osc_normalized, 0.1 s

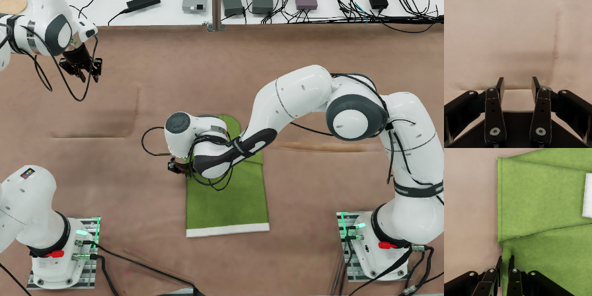R 225 119 18, 1 0 -100, 2 -100 0, 12. L 514 453 211, -1 0 -100, -3 -100 0, 42. Camera -233 20 1125, 45 -2 -89, -3 -100 1

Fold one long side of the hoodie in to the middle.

[0.000, 0.000, 0.000, 0.000, 0.000, 0.000, 1.00, 0.000, 0.000, 0.000, 0.000, 0.000, 0.000, 0.05]
